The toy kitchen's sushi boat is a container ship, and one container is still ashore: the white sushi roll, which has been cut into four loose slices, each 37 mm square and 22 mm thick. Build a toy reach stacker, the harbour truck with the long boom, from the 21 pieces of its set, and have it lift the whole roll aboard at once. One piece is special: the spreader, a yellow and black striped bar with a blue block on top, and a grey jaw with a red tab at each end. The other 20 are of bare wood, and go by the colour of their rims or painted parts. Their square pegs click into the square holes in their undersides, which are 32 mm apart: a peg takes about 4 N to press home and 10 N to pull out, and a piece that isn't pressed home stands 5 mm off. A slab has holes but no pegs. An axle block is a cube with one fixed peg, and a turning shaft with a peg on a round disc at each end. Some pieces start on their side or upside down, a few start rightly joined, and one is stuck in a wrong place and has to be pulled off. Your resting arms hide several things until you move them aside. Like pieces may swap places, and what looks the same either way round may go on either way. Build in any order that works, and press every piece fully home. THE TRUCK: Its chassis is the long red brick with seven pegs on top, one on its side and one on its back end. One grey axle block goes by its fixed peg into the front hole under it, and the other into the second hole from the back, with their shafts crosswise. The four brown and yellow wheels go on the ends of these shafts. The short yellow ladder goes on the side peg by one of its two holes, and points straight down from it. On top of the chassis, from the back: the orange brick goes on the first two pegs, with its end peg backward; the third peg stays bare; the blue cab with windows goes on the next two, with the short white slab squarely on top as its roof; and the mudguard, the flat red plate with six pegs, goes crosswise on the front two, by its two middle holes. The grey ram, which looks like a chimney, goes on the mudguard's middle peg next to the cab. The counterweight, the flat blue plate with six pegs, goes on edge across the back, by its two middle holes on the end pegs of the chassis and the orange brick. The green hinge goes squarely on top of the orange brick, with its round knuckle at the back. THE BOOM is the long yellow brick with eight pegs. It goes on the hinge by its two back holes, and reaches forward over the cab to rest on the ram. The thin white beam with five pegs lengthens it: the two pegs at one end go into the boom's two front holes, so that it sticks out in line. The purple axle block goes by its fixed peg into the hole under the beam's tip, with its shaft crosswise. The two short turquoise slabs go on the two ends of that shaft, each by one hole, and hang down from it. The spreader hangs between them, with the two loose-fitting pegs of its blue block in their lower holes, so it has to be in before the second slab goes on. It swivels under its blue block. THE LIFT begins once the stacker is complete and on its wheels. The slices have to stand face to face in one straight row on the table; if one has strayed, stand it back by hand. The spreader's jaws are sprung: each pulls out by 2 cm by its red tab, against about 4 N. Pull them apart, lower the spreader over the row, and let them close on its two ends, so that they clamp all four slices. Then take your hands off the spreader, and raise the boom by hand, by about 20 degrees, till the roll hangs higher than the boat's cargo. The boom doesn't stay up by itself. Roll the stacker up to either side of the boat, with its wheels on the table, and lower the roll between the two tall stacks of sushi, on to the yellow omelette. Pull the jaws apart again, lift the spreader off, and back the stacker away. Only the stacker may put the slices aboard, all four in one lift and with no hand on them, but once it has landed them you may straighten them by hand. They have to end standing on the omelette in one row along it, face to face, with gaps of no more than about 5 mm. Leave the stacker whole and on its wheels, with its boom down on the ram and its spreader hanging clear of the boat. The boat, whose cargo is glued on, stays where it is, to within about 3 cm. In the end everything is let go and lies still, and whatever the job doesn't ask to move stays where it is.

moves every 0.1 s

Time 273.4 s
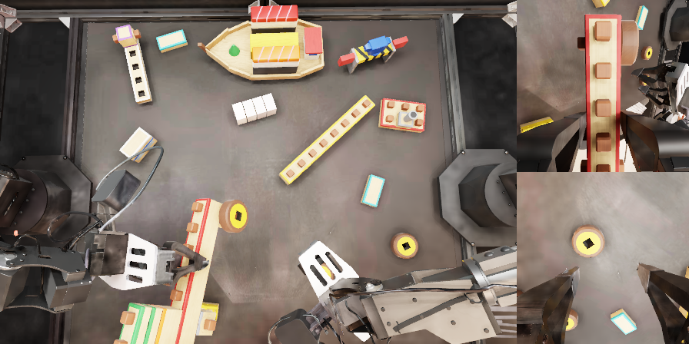C582 R533654221492600497437498577058 L481627233566575500425566498031

R513523489503496492500
R513521490503497493500
R510517492502498494500
R508516495501498496500
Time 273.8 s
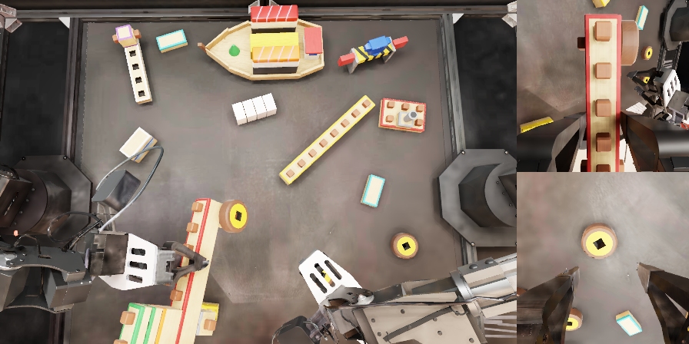C582 R535658219498600499434499575058 L481627233566575500425566498031

R506516498501499497500
R505516498
R506518499501500497500
R507518499501499497500
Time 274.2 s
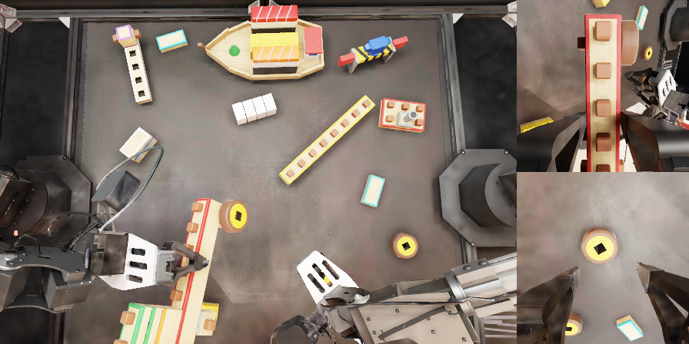C582 R535661218497600498434499575058 L481627233566575500425566498031

R507518499501499497500
R507515500501499497500
R507512500501500497500
R508510499501500497500
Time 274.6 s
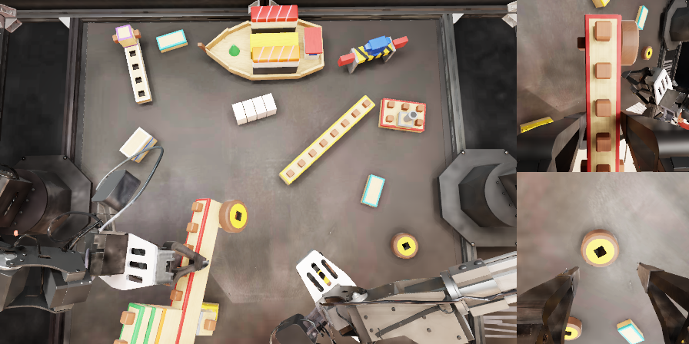C582 R535663218497600498434500575058 L481627233566575500425566498031

R508510500501500497500
R507510500501499497500
R507509500501499497500
R507509500501500497500
R508509499501500497500
R507509500501500497500
R507509500501499497500
R507509499501499496500
R507509500501500496500
R507509499501500497500
R506508499
R506509500501499497500
R506508500501499497500
R506508500501499497500
R507509500501499497500
R506508500501499497500
R507509500501499497500
R506508500501499497500
R506508499501499497500
R506508500501499497500
R506508500501499497500
R511510503501500497500
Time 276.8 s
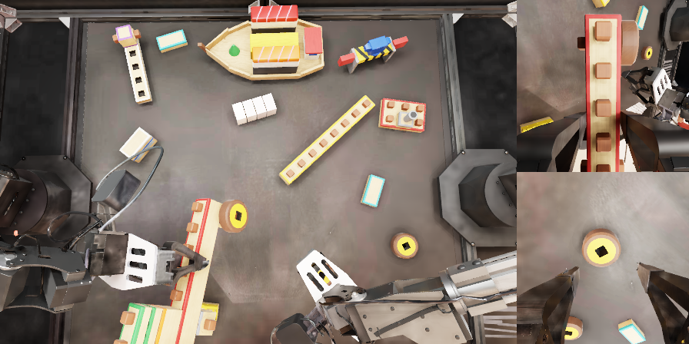C582 R535663218498600498434500575058 L481627233566575500425566498031

R516513507501500497500
R520517511
R521518514
R516521510
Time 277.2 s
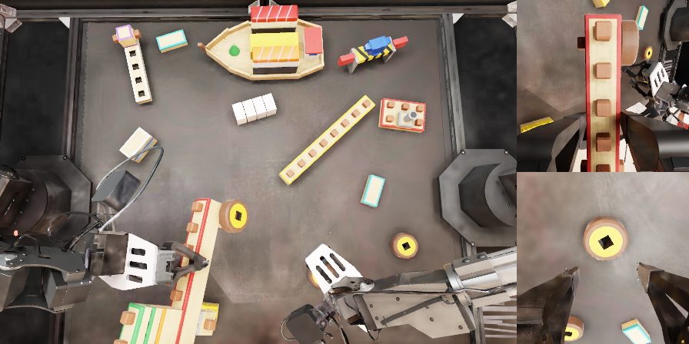C582 R540668221499600499434500575058 L481627233566575500425566498031

R510523507
R506522504
R505523503
R503522501502500497500
